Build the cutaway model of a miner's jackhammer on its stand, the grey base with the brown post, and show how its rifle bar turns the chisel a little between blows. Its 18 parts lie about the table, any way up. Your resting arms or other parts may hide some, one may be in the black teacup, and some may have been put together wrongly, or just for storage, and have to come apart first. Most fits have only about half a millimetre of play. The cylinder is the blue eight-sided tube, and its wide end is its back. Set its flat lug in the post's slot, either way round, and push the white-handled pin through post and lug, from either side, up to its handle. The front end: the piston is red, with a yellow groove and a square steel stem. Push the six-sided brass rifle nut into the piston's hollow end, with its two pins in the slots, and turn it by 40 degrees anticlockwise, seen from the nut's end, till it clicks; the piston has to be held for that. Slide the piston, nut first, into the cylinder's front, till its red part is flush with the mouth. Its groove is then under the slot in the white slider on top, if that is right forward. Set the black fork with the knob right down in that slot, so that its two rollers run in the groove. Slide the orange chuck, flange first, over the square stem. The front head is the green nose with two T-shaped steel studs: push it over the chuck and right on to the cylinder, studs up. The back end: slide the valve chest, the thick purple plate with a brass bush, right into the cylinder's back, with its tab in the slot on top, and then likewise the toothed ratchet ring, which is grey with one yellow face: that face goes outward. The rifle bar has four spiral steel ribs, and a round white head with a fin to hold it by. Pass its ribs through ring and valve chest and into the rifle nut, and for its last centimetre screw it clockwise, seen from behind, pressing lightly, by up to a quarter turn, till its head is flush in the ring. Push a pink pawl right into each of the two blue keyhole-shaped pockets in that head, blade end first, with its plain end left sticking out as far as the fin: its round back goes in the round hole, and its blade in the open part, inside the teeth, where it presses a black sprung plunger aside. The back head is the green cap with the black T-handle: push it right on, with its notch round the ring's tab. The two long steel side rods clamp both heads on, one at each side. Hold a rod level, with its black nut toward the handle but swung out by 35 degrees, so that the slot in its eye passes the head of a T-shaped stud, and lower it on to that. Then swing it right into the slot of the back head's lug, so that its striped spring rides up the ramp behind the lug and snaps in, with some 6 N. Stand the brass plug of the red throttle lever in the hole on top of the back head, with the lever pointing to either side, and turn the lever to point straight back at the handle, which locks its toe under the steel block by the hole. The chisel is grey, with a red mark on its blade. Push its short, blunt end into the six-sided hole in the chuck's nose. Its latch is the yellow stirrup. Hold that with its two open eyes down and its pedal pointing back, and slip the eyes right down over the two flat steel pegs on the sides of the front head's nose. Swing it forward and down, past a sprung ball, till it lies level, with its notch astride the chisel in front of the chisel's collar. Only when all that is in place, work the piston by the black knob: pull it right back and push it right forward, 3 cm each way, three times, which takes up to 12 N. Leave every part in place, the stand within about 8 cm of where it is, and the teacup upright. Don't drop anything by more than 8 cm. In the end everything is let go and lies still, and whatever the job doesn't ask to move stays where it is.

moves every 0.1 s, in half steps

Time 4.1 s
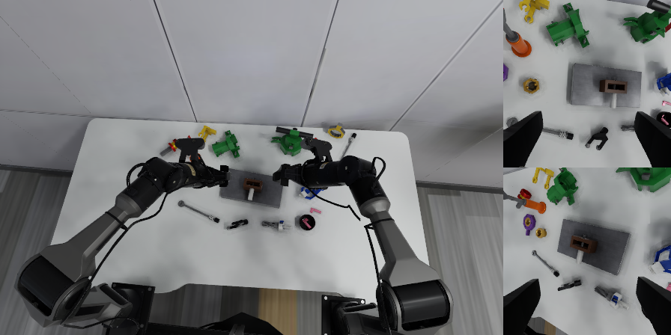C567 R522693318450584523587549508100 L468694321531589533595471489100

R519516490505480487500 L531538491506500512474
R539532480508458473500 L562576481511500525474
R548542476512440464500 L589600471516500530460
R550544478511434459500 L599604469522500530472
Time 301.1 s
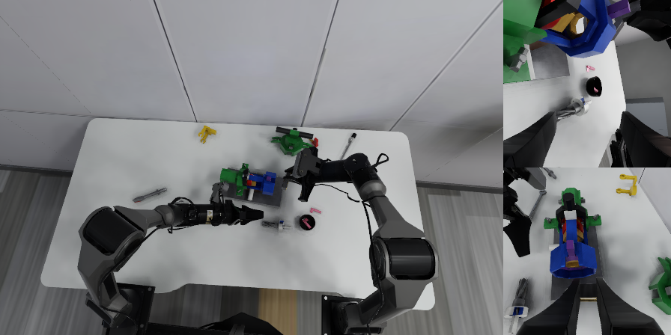C567 R521708326431570519525499597016 L500720300591540511542413475070

R463512473500482508490 L505504503
R481500483497492505490 L505504503
R487498487497496505490 L505504503
R489498487495498505490 L506502501
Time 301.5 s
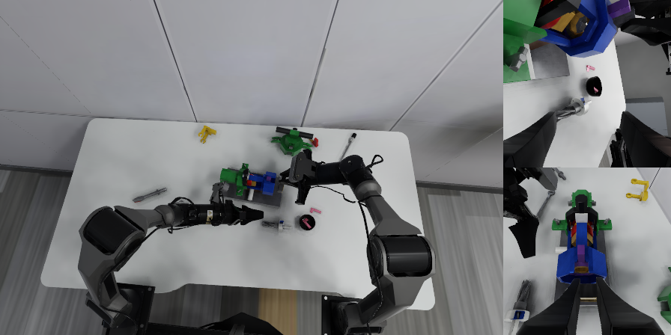C567 R518710324429568516519498598016 L500720300591540511542413475070

R490498488495498505490 L506502501
R490498488495498505490 L504502501
R490498488495498505490 L504502501
R489498487495496505490 L503502503
R489498487495496505490 L503502503
R489498487495498505490 L503502503
R490498488495498505490 L504502501
R490498488495498505490 L504502501
R490498488495498505490
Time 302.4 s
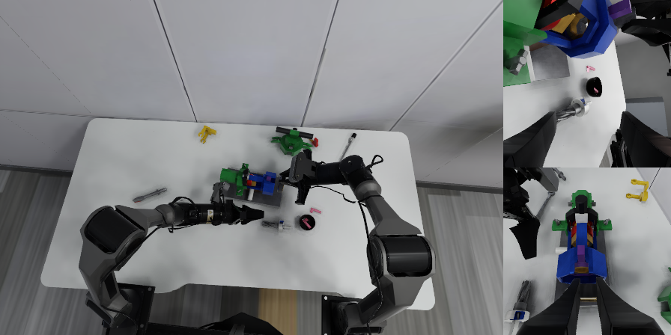C567 R518710324429568516519498598016 L500720300591540511541413475070

R489498487495496505490
R489498487495496505490
R490498490
R492500492
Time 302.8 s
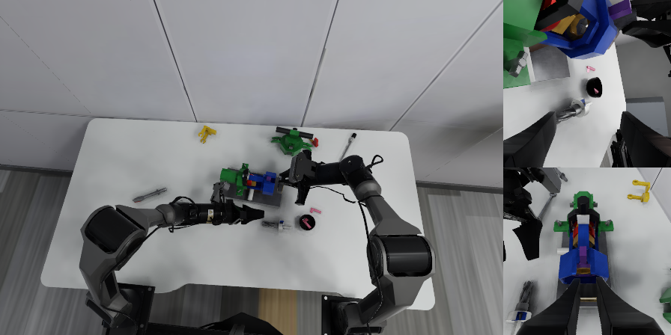C567 R517710324428568515519498598016 L501721300591540511541413475070

R494500492
R494498492
R494498492
R494498492
R494498492
R494498492
R492498492
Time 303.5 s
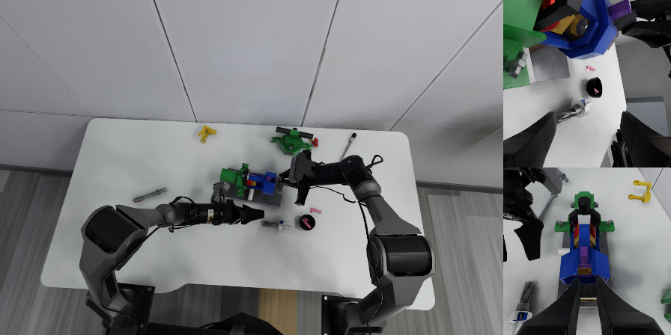C567 R517710323428568514518499598016 L501721300591540511541413474070

R493498494
R497500497
R497500497
R497500497
R497500497
R497500497
R495502497497500495490
R491504496496500491490
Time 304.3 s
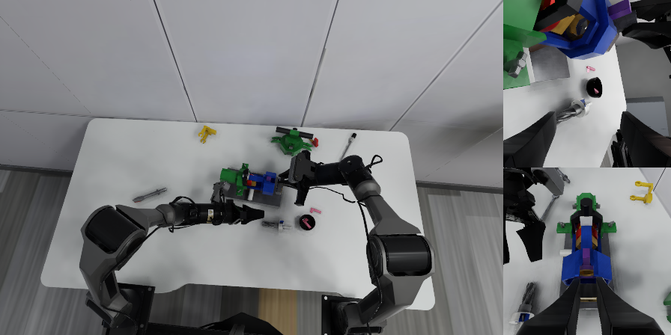C567 R516710322427568513518501598016 L501721300591540511541413474070

R490504498498500491490
R491502504502500492490
R494498509
R498498510
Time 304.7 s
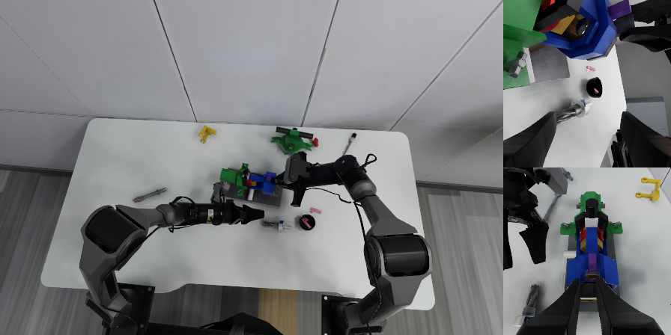C567 R514710322429569511517502598016 L501721300591540511541413474070

R500498508
R500500508
R500498508
R502498509
R503498507
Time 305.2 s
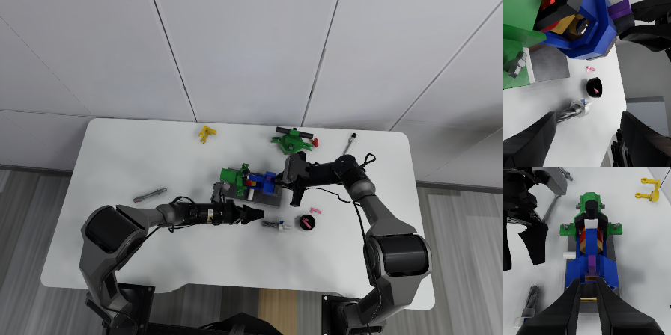C567 R514710322429569511517502598016 L501721300591540511541413474070

R503500507
R503500507
R503498507
R503498507
R503500507
R503500507
R503500507
R503498507
R503500507
R503498507
R503498505
R503500505
R501498504
R501498504
R503500505
R503500505
R503498505
R503498505
R503500505
R503498505
R503498505
R503500505
R503500505
R503498505
R503498505
R503500505
R503500505
R503498505
R503498505
R503498505
R503498505
R503498505
R501500504
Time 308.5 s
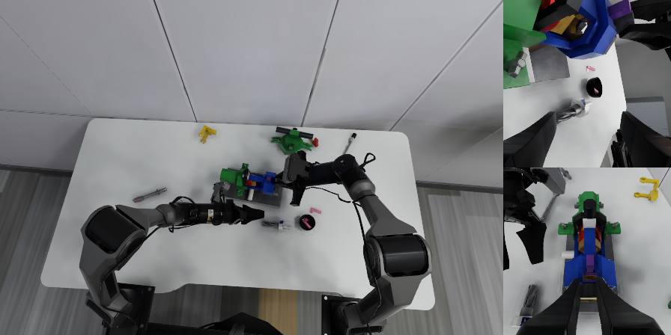C567 R514710322430570512517501598016 L501721300591540511541413474070

hold
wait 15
R498498500
R496498499502500500490
R492498500
